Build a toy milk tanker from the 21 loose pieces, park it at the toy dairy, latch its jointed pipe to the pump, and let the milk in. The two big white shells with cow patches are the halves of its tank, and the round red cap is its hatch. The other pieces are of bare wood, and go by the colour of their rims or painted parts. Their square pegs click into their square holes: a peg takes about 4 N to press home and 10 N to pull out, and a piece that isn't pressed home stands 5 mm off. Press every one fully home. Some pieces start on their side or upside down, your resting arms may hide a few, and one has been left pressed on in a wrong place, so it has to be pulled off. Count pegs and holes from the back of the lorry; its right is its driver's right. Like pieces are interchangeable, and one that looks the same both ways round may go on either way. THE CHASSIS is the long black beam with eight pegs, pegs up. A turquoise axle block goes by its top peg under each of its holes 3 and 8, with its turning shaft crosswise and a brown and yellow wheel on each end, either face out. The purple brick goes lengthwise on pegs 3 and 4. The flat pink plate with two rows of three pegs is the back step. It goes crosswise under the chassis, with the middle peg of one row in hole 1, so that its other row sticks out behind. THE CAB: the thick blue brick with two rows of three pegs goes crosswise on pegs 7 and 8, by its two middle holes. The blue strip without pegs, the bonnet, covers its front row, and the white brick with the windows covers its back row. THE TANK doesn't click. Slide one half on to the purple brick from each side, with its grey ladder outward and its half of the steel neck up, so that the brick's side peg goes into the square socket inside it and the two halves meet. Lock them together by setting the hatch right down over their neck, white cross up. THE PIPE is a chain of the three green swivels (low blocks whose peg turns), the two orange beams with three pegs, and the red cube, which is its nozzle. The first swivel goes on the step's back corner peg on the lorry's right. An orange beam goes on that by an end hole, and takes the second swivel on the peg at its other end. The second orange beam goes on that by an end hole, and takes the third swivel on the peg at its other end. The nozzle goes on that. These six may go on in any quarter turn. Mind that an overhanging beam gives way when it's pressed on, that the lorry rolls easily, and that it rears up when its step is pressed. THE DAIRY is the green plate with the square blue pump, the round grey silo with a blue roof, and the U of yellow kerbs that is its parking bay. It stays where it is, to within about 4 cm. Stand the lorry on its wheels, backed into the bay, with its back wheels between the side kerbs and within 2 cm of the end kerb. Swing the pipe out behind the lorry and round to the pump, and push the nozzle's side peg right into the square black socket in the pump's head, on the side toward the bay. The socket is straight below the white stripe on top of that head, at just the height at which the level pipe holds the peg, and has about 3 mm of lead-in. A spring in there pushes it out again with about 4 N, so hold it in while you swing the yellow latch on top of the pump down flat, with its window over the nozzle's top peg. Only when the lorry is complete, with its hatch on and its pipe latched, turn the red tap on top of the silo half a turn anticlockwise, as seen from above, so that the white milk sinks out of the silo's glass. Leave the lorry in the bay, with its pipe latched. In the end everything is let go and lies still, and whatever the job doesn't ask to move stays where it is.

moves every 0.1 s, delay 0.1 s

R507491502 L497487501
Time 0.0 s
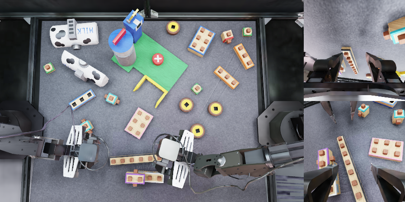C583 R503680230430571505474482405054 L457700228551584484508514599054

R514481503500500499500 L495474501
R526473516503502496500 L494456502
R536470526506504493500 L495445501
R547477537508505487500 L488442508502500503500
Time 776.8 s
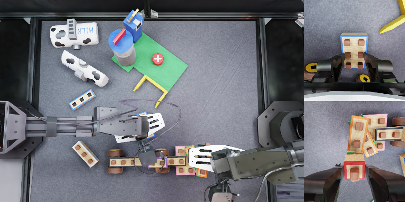C583 R544677232498600500600502498031 L492703251502600501594498535045

R498503497 L495509499500500503460
R499503497 L495510500500500503460
R499503497 L496509501
R498503498 L495509500
R499503498 L495509500
R499502497 L495509499
R499503497 L495509499
R500503498 L496509500
R499503497 L495510500
R499503497 L494510500500500503490
R498503498 L495509500
R499503498 L495510500500500503490
R499503497 L494510500500500503490
R499503498 L495509500
R499503498 L495510500500500503490
R499503498 L495509501
R499503498 L495498501
R500504498 L494489500500500503490
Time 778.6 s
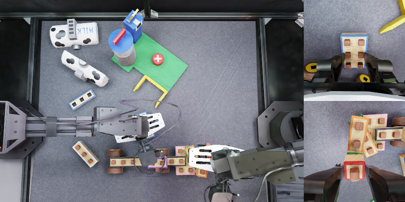C583 R544677232498600500600502498031 L491703251501600501594499535045

R500503498 L495471499
R499503497 L498457500
R498503497 L496449494500502500490
R499503497 L492448487500504500490
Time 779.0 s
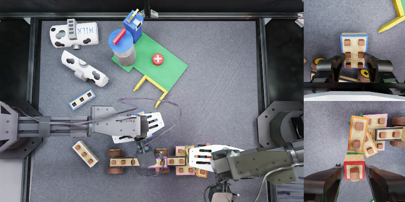C583 R544677232498600500600502498031 L490693251499600501594501535045

R498503498 L486460476499508500490
R499503497 L483472466499511500490
R499503498 L481481461499512500490
R498503497 L483491471499509501490
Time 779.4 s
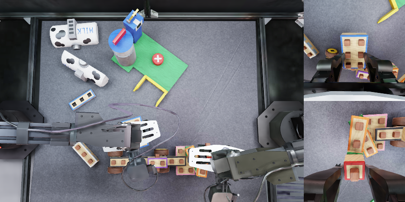C583 R544677232498600500600502498031 L486678242500600500597499526045

R499503497 L481493472499509502490
R499503498 L478494471500510502490
R499503497 L476493467500511502490
R499503497 L479495471500510502490
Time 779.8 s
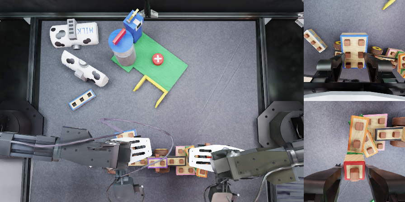C583 R544677232498600500600502498031 L480674232501600500599499515045

R498503497 L482502476500508502490
R499503497 L484508480499507502490
R499503498 L486511481499507502490
R499503498 L488511483500506502490
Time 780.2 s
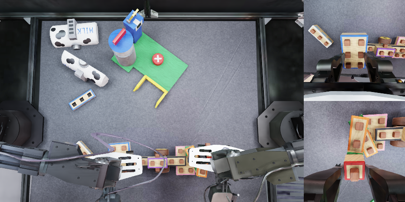C583 R544677232498600500600502498031 L475674225500600499600500507045

R499503498 L489509487500504502490
R499503497 L493510492500503502490
R499503498 L494513496
R498503498 L496513497
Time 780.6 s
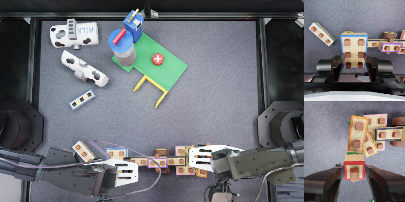C583 R544677232498600500600502498031 L474676222500600499600500504045

R499503497 L496514497
R500503498 L496515497
R499503498 L495515497
R499503497 L496511497
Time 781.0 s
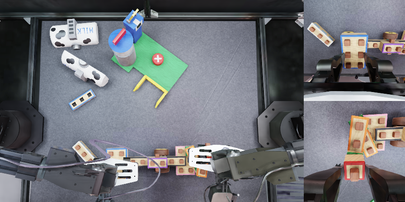C583 R544677232498600500600502498031 L474678222501600499600499504045

R499503498 L496510498
R499503498 L496510498
R499502498 L496509497
R499503497 L496509497
R499503497 L496509498
R499503497 L497509498
R499503498 L497508497
R499503498 L497507497
R499503498 L496508499
R499503497 L497508499
R499503498 L497508499
R499503497 L498507497
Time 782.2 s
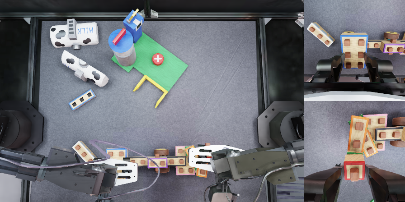C583 R544677232498600500600502498031 L473679222500600499600500504045

R499503497 L498507498
R499503497 L497506499
R499503498 L498504499
R499503498 L498504499
R499503498 L498505498
R499503498 L499504499
R499503497 L498505499
R499503498 L498505499
R499503497 L498504499
R499503498 L499503499
R500503498 L498504499
R499503497 L499504499
R499503498 L498504499
R500503497 L498504499
R499503498 L499504499
R499503497 L498504498
R499503498 L498504498
R498502496 L498504499
R499503497 L498504499
R499503498 L499505500
R499503497 L498504499
R499503498 L499505500
R500503498 L498503499
R499502497 L498505498
R499503498 L498504499
R499503498 L498504499
R499503497 L499504500
R499503498 L498508498
R499503497 L498510498
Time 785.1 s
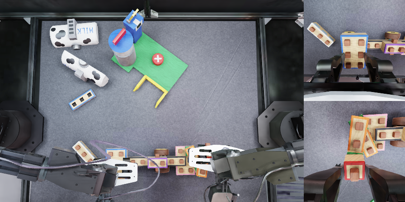C583 R544677232498600500600502498031 L473680222500600499600500503045

R499503498 L498511498
R500503498 L498512498
R499503498 L497513498
R500503497 L498512499
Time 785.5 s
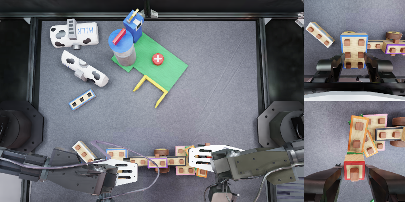C583 R544677232498600500600502498031 L473682221500600499600500503045

R499503498 L499511499
R499502497 L499509499
R499503497 L498507500
R499503497 L498506499
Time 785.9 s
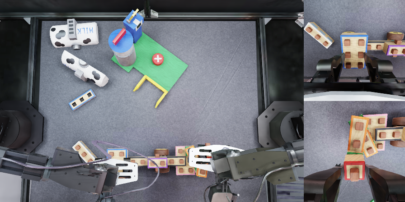C583 R544677232498600500600502498031 L473684221500600499600500503045

R499503497 L497506499
R499503498 L498504499
R500503498 L498504499
R499503498 L499503499
R499503497 L499503499
R499502497 L498504499
R499503498 L499503499
R499503497 L498504499
R499503497 L498504499
R500503498 L498504499
R499503498 L499503499
R499502497 L499503499
R499503498 L499503499
R499503497 L499503499
R499503497 L499503499
R499503498 L498503500
R500503498 L499504500
R499503498 L500506499
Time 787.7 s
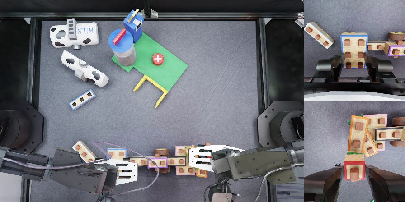C583 R544677232498600500600502498031 L473685221499600499600501503045

R499503498 L499507499
R499503497 L498507500
R500503498 L499507500
R498503497 L498506500
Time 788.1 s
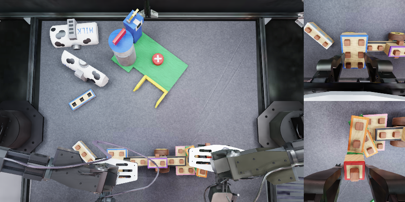C583 R544677232498600500600502498031 L473686221499600499600501503045

R499503498 L497506500
R499503497 L497505500
R499503498 L497504500
R499502497 L498502500
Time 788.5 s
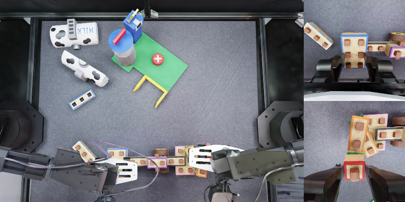C583 R544677232498600500600502498031 L472687221499600499600501503045

R499503497 L498502500
R500504498 L498502500
R499503497 L497503500
R499503497 L499502500
R499503498 L499502501
R500503498 L499502501
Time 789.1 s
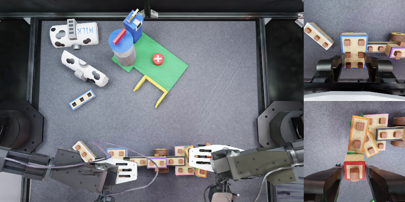C583 R544677232498600500600502498031 L472687221499600499600501503045

R499503497 L498502500
R499502497
R500503498
R499503498 L500502501
R499503498 L499502500
R499503497 L498506500
R499503498 L498508500
R499503497 L498512500
R499503498 L497514500
R499503497 L497515500
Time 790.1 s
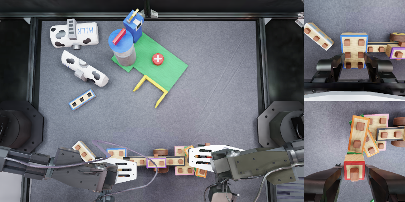C583 R544677232498600500600502498031 L472689221500600499600500503045

R499503498 L497516500
R500503497 L497516501
R499503498 L497514500
R499503497 L497515501
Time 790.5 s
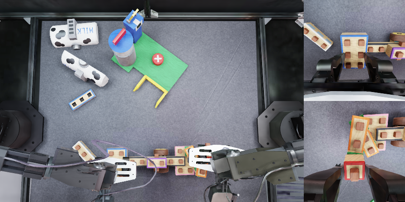C583 R544677232498600500600502498031 L472689221501600499600499503045

R499503498 L497514500
R499503496 L497514500
R498502498 L496515501
R500503497 L498510500
R499503497 L499506500
R498503497 L499504500
R499503498 L500501500
R500503498
R498503498 L500502501
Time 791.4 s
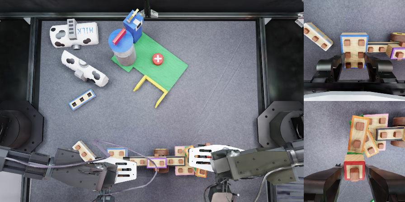C583 R544677232498600500600502498031 L472689221500600499600500503045

R499503497
R499503498 L500502500
R499503498 L500502500
R499503498 L500502499
R500503497 L500503500
R499503498 L500502500
R498503497
R499503497 L500502500
R500503498 L500502499
R499503498 L500502500
R499503498 L499502500
R499503497
R499503498 L500502499
R499503497
R499503498499501499523 L500502500500500500514
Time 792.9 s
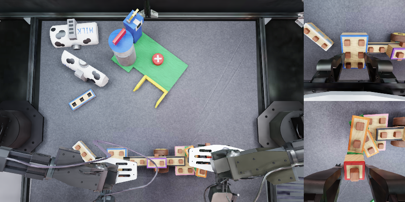C583 R544677232498600500600502498031 L472689221499600499600501503045

R499503498499501499523 L499502500500500501509
R500503498499501499520 L500502500500500500508
R500502499
R500503499 L500503501
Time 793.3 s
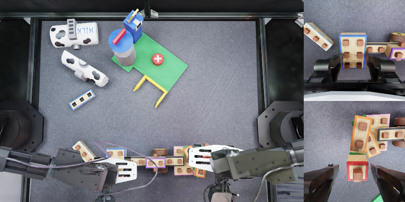C583 R544677231498600500600502497053 L472689221499600499600501503052

R499502498
R499502498 L499502500
R500502498 L499503500
hold
R498490498 L499491500
R499478499 L499479500
R499461498 L500461502500498500500
R499451498 L501446501499498498500
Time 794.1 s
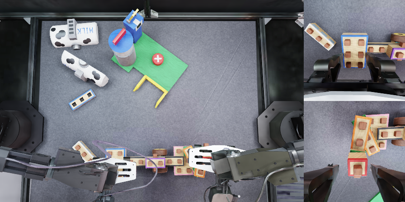C583 R544671232499600500600501497053 L471685222496600500600504503053

R502445499500504500500 L492450517499481497500
R505443500500507500500 L482461533499464497500
R518457507500525500500 L474476548499451497500
R531470512499542501500 L468488555500446499500
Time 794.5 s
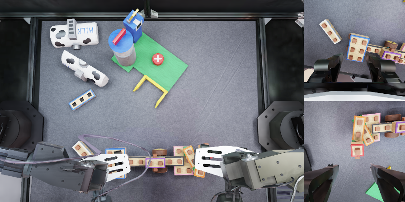C583 R546653233499600501599501483053 L465672229498600499592503539053

R539485517499552501500 L465495555500444499500
R544495520500555500500 L463497553500445499500
R545502520499556499500 L461499552500444499500
R546504519499556498500 L460500551501444499500
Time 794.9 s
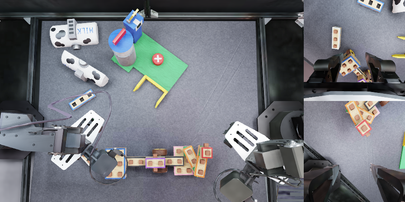C583 R560648239497600501565503424053 L452670247499600498544502590053

R544509518499556498500 L460501549501444499500
R543514516500554498500 L459501546500445500500
R529532511500536498500 L460510544500446500500
R516548506500518498500 L460516541500448500500
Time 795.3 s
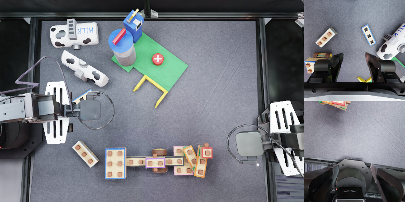C583 R574652245497600502506502400053 L438671262500600498475502597053

R505547502500506498500 L473534529501465500500
R501538500 L485548519501481500500
R501524499 L495556508500492500500
R500513500 L499558505501496500500
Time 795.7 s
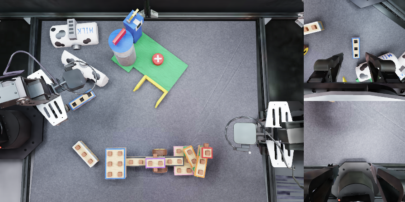C583 R575665246497600502501502400053 L431684269501600499446502584053

R500506499 L500552504
R500504499 L499546503
R500505499 L499537503
R501505499 L499531503
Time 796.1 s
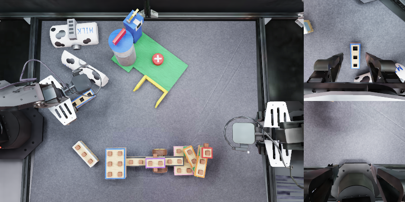C583 R575665246497600502501502400053 L432700270501600499444501583053

R500505500 L498520502
R500504500 L499510503
R500504499 L498504502
R500504499 L497503502
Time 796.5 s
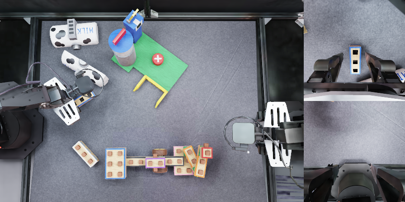C583 R575665246497600502501502400053 L432704270502600499444501583053

R500504499 L497503502
R500504499 L498503502
R501505499 L498503502
R500504499 L498503503
R500504499 L498503502
R500504500 L498503502
R500504500 L497503502
R500504499 L498503502
R500504499 L498503502
R501504500 L497507503
R500504499 L497511504
R500504499 L498513505
R500504499 L497510504
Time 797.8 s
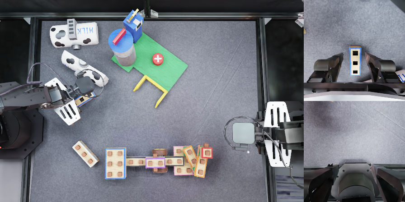C583 R575665246497600502501502400053 L432707270502600499444501583053

R500504500 L498509505
R500504500 L497510503
R500504499 L497511503
R500504499 L498511502
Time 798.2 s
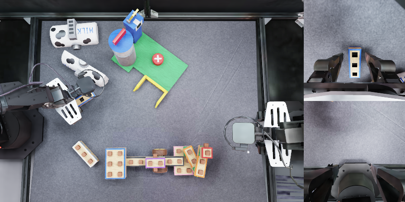C583 R575665246497600502501502400053 L432709270502600499444501583053

R500504499 L498508503
R500504500 L497505503
R500504499 L496504502
R500503500 L497503502
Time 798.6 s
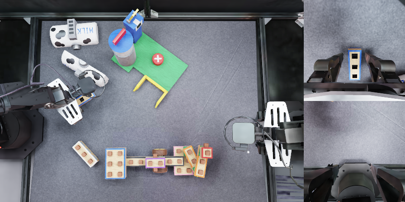C583 R575665246497600502501502400053 L432710270501600499444501583053

R500504499 L497503503
R500504499 L496503502
R500504499 L497503502
R500504500 L497502503
R500504499 L497503502
R501505499 L497503502
R500504499 L496503502
R501504499 L496503502
R500504499 L498502503
R500504499 L497502503500501501460
R500504500 L497502503500501501460
R501505499 L498502503500500501460
R499504499 L498502502500500501470
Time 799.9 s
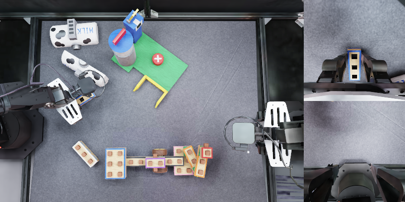C583 R575665246497600502501502400053 L432710270501600499445501583031

R501505500 L497503503500500501470
R501504499 L498502503500500501470
R500504499 L498503503
R500504500 L498502503
R500505499 L497503503
R500504499 L498503503
R501505499 L498502502
R500504499 L497502502
R500504499 L498502503
R501505499 L498502503
R500504499 L498502503
R500503499 L497503503
R500504500 L498502502
R501504499 L498502502
R501505500 L498502502
R500504500 L499502502
R500504499 L498502502
R500504499 L498491502
R501505499 L497479502
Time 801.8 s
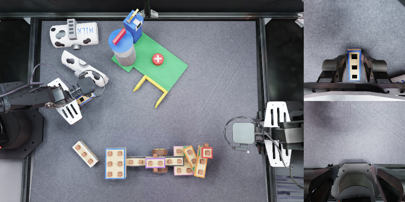C583 R575665246497600502501502400053 L431710270500600499445501583031

R500504499 L500462503
R501505499 L503451503
R500504499 L503447503
R500504499 L503445504
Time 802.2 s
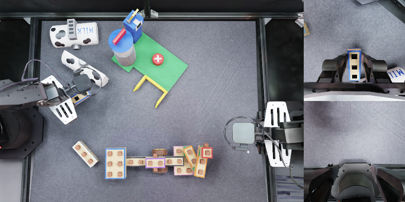C583 R575665246497600502501502400053 L430696270499600498445501583031

R499495500 L523455508505502491490
R495484500500501500500 L545464513508504483490
R474485505501502509500 L564474516511507475490
R452492509502504518500 L573480516513509471490
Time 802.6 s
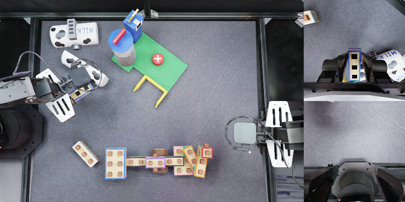C583 R573662246494600502500502400053 L442684274515599505448504585031

R436498514503505524500 L577484513514510469490
R428499516504506528500 L580482510514511468490
R425498518504505532500 L580481503516512461490
R426500519504504533500 L580479497517513454490
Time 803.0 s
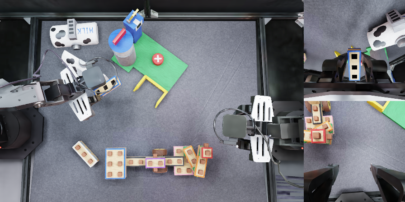C583 R550660251461592507493505400053 L468679278552583517460506592031

R426501518504501539500 L573481487516514453490
R452502511502500527500 L547486488510510468490
R455502510503499529500 L545485481509511469490
R469504506502500520500 L530490486506508479490
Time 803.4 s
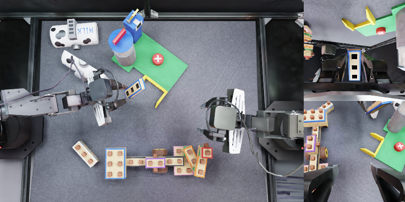C583 R530659256428569511490505401053 L489674275585549518476506597031

R465503502501497526500 L527486473506511472490
R461502497501493533500 L527483463507514465490
R461502495498491538500 L517479454507515457490
R466502492496490538500 L504480453506514457490
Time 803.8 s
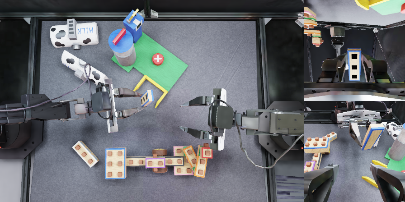C583 R516658256407537506495504400053 L499669265599512508491504600031

R480503493496493524500 L496485469503509470490
R484505495497496512500 L494497482502505482490
R483508497498499503500 L495507489501503489490
R487506500 L496506493501502494490
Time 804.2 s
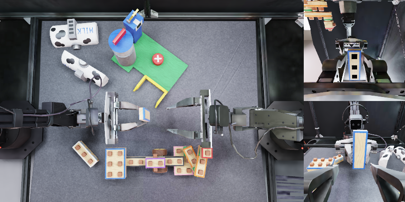C583 R510660255402517500500500400053 L498668257599484501500502600031

R492502499 L497501495501502496490
R496499498 L498498498
R497500497 L498496498
R497500497 L499496500
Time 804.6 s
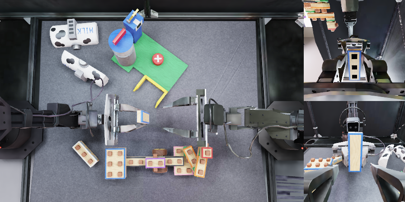C583 R509660256402517501499500400053 L498669256598482499501501600031

R497499496 L498497499
R497499497 L498497499
R497499497 L498496499
R497499497 L499497500
R497499498 L498497499
R497500497 L498497500
R497500498 L498497499
R497499497 L498497500
R497500498 L499496499
R497500497 L498497499
R491501497 L498497499
R484502498 L498497500
R480504498 L499496500
R478502497 L498497500
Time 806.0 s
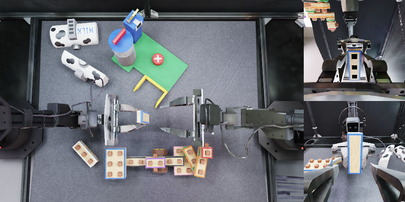C583 R505661256402518501499500400053 L498669256598482499501501600031

R485502497 L499496499
R486501497 L498496499
R486501498 L498497500
R487501496 L498497500
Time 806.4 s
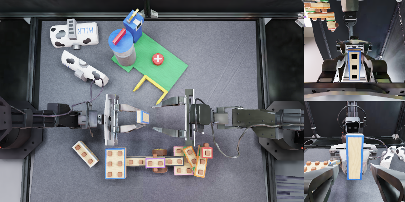C583 R500662256402518501499500400053 L498669256598482499501501600031

R489500496 L498497500
R490499497 L498497500
R490500496 L499496500
R489501498 L498497500
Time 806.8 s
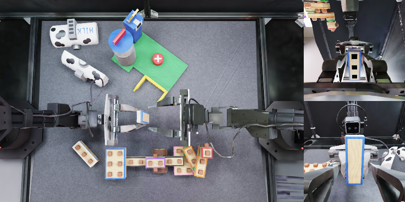C583 R497662256402518501499500400053 L498669256598482499501501600031

R489500496 L498497499
R492500496 L498496499
R495499496 L498497500
R497499497 L498497499
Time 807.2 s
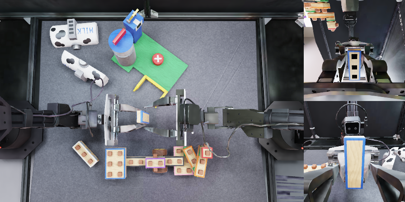C583 R495663256402518501499500400053 L498669256598482499501501600031

R498498496 L498497500
R498499496 L499496500
R498499496 L499496500
R498499498 L498497499
R498499497 L499496499
R498499497 L498497500
R497497497 L498496499
R497498496 L498497499
R498499497 L498497499
R497496495 L499496500
R498499497 L498498499
R497497498 L498496500
R497498497 L499496499
R498499495 L498497500
R498498497 L499496500
R498500498 L499496500
R498498497 L499496500
R498499496 L499496500
R498499496 L498497499
R498500496 L498497500
R498498497 L499496500
R498498496 L498497499
R498498497 L498497500
R497498496 L498496499
R497498496 L498496501
R498499497 L498497500
R498498496 L498497500
R498499496 L499496499
R498499496 L498497499
R498500497 L499495500
R498499497 L499496499
R498498496 L498497499
R498500497 L498497499
R498498496 L499495499
R498499497 L499497500
R497499498 L499498500
R498499496 L499498499
R498499497499499501460 L499498500
R498498497499499501460 L499498500
R497497497499500501460 L499497500
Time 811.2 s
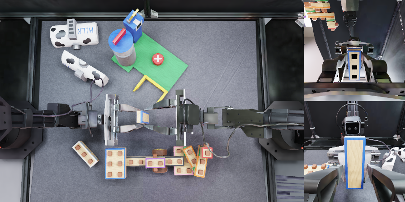C583 R495662256402518500500500400031 L498669256598482499502501600031

R498499498499500501469 L499497500
R498499498499500501469 L499497501
R498500497499500500469 L499498500
R498500498 L499497500
